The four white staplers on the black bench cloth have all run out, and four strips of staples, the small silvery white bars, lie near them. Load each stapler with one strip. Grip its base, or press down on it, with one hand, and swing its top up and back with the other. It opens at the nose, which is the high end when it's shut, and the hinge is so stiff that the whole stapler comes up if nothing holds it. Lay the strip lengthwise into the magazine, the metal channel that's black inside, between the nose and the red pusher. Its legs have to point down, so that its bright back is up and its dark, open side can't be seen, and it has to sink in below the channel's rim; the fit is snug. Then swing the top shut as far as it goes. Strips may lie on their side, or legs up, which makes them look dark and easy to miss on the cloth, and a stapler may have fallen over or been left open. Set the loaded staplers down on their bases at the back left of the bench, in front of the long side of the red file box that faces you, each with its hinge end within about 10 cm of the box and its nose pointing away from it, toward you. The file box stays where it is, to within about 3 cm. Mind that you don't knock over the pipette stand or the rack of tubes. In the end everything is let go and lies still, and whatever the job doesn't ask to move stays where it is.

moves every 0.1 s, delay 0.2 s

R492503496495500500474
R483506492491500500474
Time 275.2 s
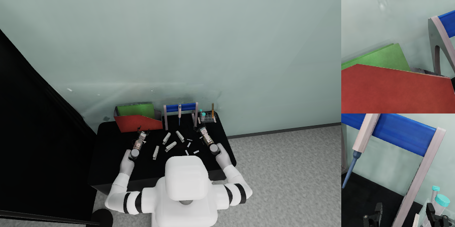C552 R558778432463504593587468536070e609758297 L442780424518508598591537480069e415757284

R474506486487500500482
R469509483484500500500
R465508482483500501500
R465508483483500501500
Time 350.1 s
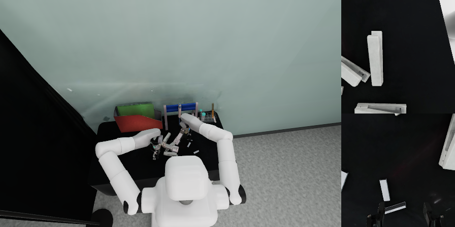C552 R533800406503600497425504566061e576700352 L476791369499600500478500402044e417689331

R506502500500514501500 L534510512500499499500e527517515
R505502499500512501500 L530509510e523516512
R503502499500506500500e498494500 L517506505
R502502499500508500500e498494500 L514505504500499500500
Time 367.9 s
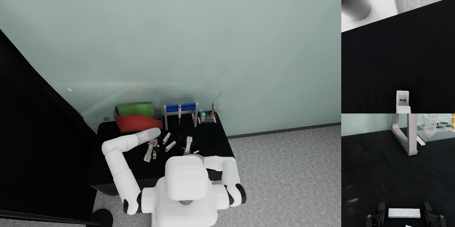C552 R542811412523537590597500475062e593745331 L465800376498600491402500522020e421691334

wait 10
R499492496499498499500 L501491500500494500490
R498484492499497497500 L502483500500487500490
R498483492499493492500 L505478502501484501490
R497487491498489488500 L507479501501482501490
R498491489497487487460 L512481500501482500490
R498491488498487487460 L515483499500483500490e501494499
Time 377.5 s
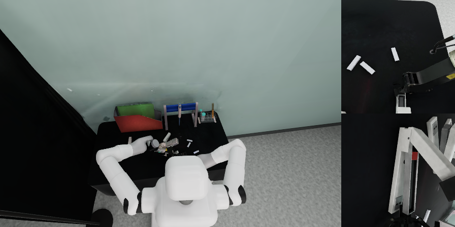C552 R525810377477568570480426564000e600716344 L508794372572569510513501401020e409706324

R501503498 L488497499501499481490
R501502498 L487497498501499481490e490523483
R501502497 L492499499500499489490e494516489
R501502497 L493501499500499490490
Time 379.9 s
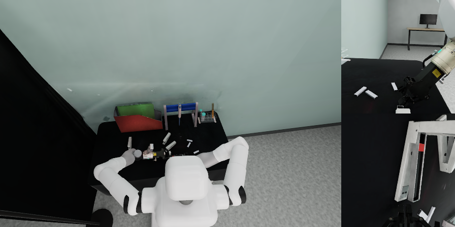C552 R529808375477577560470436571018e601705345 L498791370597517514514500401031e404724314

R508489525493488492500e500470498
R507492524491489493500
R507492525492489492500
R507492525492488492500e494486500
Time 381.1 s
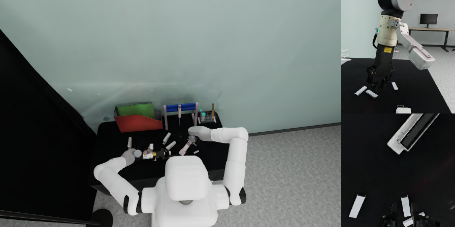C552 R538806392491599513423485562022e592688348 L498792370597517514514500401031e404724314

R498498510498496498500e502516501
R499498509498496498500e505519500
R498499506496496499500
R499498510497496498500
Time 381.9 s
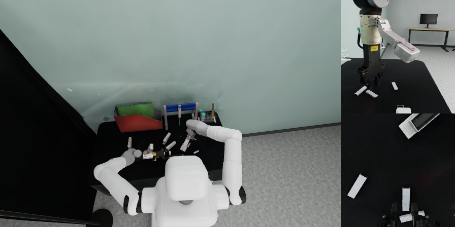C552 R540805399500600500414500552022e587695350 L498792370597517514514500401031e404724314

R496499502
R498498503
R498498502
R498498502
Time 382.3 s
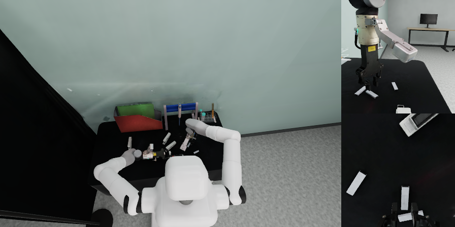C552 R540806399501600500414501551022e586697351 L498792370597518514514500401031e404724314

R498498502
R499499502
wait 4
R500509500
R500518500
R500516497
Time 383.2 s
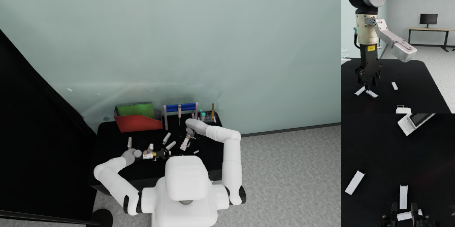C552 R539806400500600501414499551022e586698351 L498792370597517514514500401031e404724314

R501516497
R501515499
R501513497
R501507497e501509499
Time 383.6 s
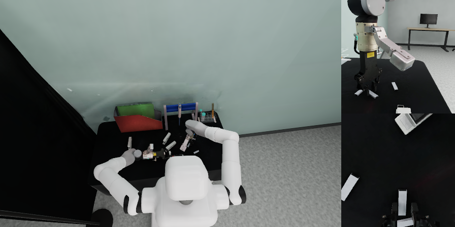C552 R539812400500600501414499551022e585701351 L498792370597517514514500401031e404724314

R500503498e502507499
R499502498499501500487
R500501499499501500487
R500501498499500500491
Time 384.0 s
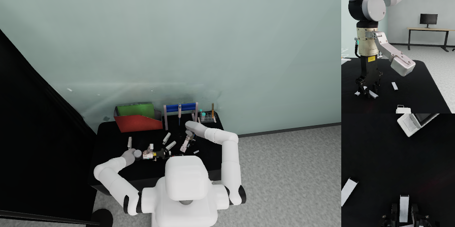C552 R540813400500600500414500551018e585703351 L498792370597517514514500401031e404724314

R499501498
R500501498
hold
R500490499
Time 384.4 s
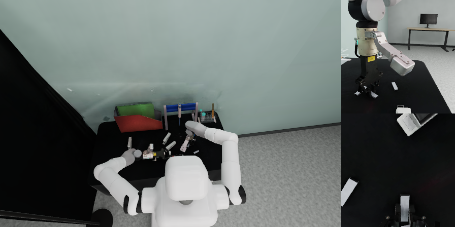C552 R540813400500600500414500551012e585703351 L498792370597517514514500401031e404724314

R500479499
R500481503
R500491504
R501498501
R501499501
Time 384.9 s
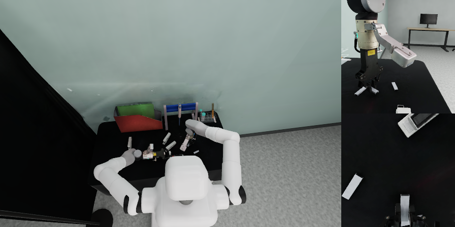C552 R539808399500600499414501551012e586701351 L498792370597518514514500401031e404724314

R502499502
R501499502
R501499501
hold
hold
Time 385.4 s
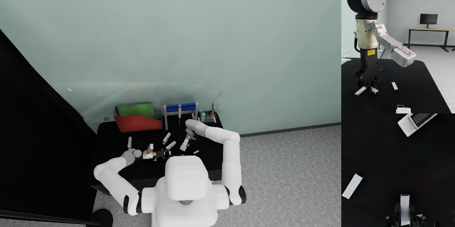C552 R540808399500600499414500551012e586700351 L498792370597518514514500401031e404724314

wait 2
R497498497500493500500
R494495495499486500500
R492495493499482499500
R491497493499481499500
R490498491499481499500
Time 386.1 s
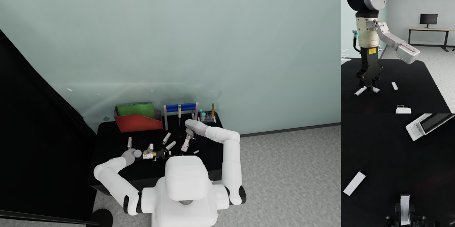C552 R538807398501600499407501537012e586699351 L498792370597518514514500401032e404724314

R491498492499481499500
R491498491499481499500
R491498492499481499500
R491498491498481499500e496502501
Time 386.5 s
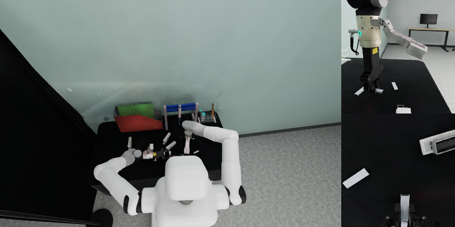C552 R535806395502600498401503510012e583698351 L498792370597518514514500401032e404724314

R490498492498481499500e497503501
R488499491498481500500
R488499490499481500500
R489498490499481500500
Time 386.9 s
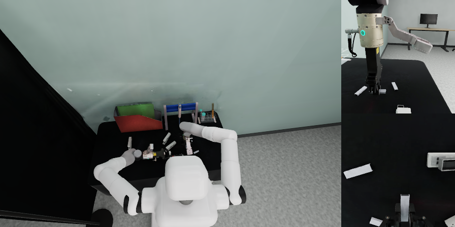C552 R532805392505600497402504483012e581697351 L498792370597518514514500401032e404724314

R489497491498481500500
R489497492498481499500
R489497492499481499500
R489497491499481500500
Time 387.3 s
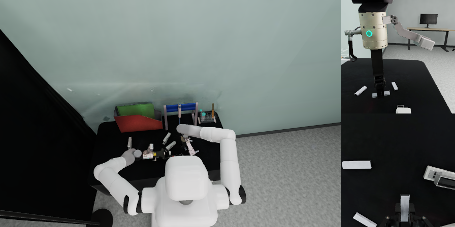C552 R529804388507600496410505457012e579697352 L498792370597518514514500401032e404724314

R489497490498481500500
R489498490498481500500
R489499490498481500500
R489499489498481500500e488493501
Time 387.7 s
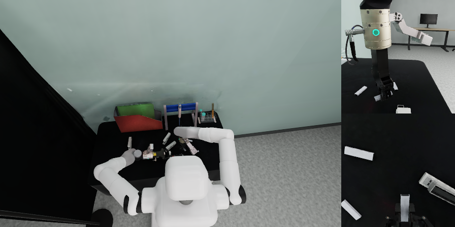C552 R526803385509600498425505434012e577697352 L498792370597518514514500401032e404724314

R488499489498481500500e486489501
R492497492499480498500
R493498491499481498500
R489498489498481499500
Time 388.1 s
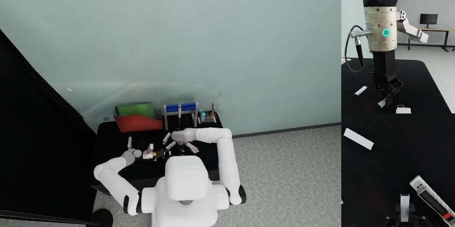C552 R522802382510599498446504416012e574695352 L498792370597518514514500401032e404724314

R489499488498481499500e481482499
R490499489498481499500e477476499
R495497495500480498500
R494498494499481498500
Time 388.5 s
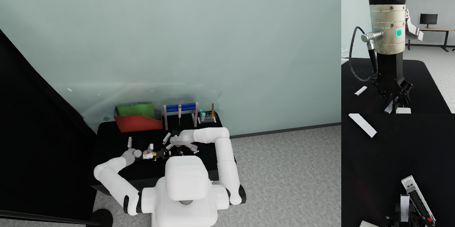C552 R518802378511599498471502404012e569692352 L498792370597518514514500401032e404724314

R493499492499481498500
R493500492499482499500
R494500493499484499500
R496500495500488499500e499502500
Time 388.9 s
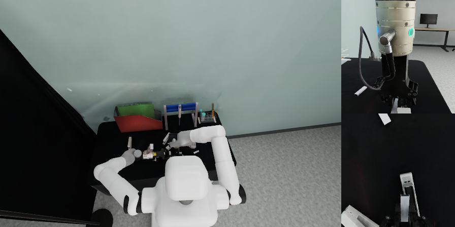C552 R515801375512599500498501400012e563687351 L498792370597518514514500401032e404724314

R498503497500493499500e504508502
R498507495499496500500
R499508496499496500500
R499508497499496500500
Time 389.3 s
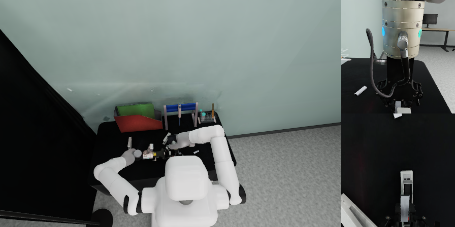C552 R514802374513599502510501401012e562687351 L498792370597518514514500401032e404724314

R501506497e503509502
R501503498e504508502
R499501497
R499500498
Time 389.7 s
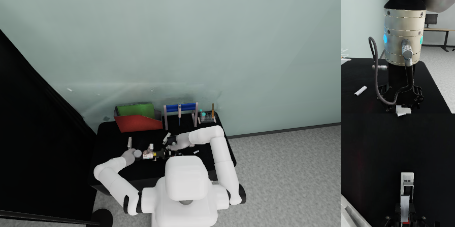C552 R514804373513599502514500401012e562688351 L498792370597518514514500401032e404724314

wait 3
R500502499
R500503497
R501505498
R501507499
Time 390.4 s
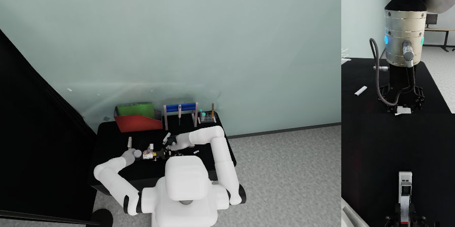C552 R514804373513599502514500401012e563690351 L498792370597518514514500401032e404724314

R501506500e505511502
R502506501e506511501
R500503499
hold
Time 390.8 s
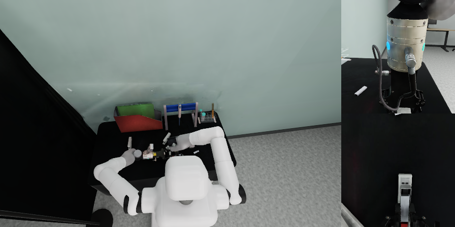C552 R514806372513599502514500401012e564692352 L498792370597518514514500401032e404724314

hold
hold
R500501501
R500502500
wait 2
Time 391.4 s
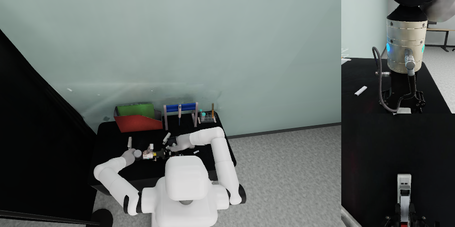C552 R514807372513599502513500401012e564693352 L498792370597518514514500401032e404724314

R501501500500501500507
R501501500500501500507
R501500500500500500506
hold
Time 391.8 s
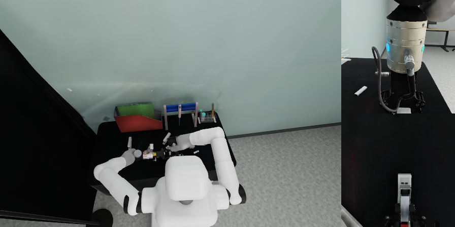C552 R514807373513599502513500401016e565693352 L498792370597518514514500401032e404724314

R500492498
R499484498
R497474501
R495470502
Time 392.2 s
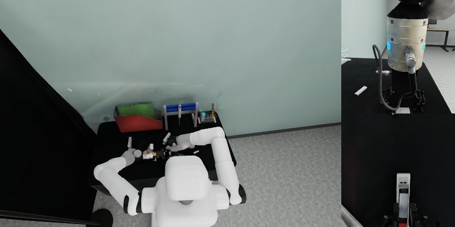C552 R514804372513599501513499401018e565691351 L498792370597518514514500401032e404724314

R497480502
R499492502
hold
hold
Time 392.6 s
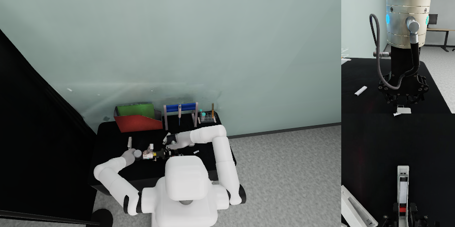C552 R513797372513599502513500401018e565686351 L498792370597518514514500401032e404724314

hold
R505498506501508500526
R509498511501516500526
R510500514501519501518
R509501513501519501505e507505501
